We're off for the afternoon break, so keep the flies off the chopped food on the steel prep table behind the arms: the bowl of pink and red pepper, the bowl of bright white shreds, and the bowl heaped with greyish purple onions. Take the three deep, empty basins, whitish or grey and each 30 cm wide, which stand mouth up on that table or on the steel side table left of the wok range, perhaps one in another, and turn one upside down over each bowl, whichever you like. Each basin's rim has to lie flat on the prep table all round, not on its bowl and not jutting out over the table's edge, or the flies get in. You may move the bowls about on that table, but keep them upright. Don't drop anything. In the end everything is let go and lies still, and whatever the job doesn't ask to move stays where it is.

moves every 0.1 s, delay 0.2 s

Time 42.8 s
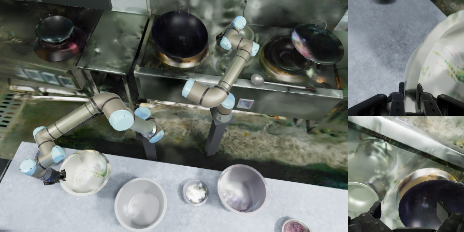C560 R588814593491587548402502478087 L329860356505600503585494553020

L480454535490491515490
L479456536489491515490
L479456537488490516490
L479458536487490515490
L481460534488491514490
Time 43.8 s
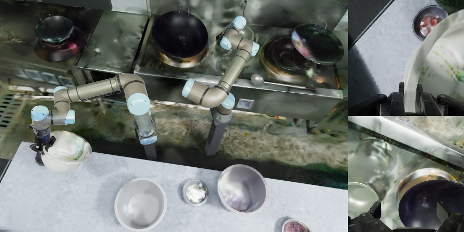C560 R588814593491587548402502478087 L312827382470590468563543565020

L483465529489492511490
L481459534486491512490
L480457534485490512490
L480453536484490512490
L480450536484491512490
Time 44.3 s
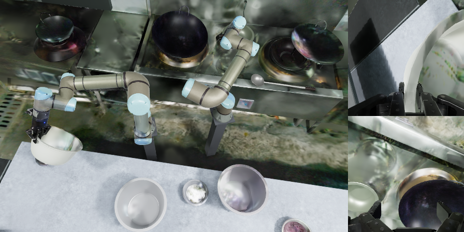C560 R588814593491587548402502478087 L304812395462577448546564561020

L488465523490494508490
L495484509496498503490
hold
hold
hold
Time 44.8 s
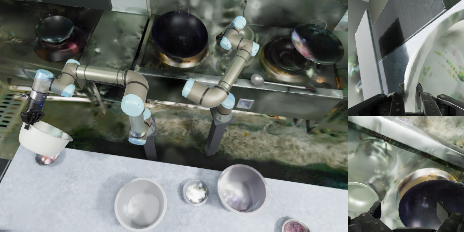C560 R588814593491587548402502478087 L299799404460565435535576554020

hold
L499500499499499501490
L495501496498498501490
L490504493495496501490
L484508489493495501490
L479509486490493502490
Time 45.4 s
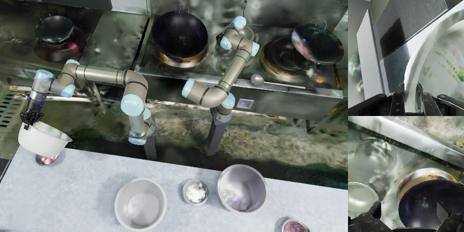C560 R588814593491587548402502478087 L297800402461562431532579553020

L474511483488492502490
L471513482486491502490
L469514482484491503490
L469517482482490504490
L469518484479490505490
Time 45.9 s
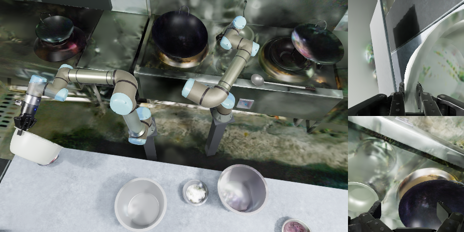C560 R588814593491587548402502478087 L284806394470544415523589538020

L469520487478489505490
L471522491476490506490
L473524496475491506490
L476526501473492507490
L479529507473492506490
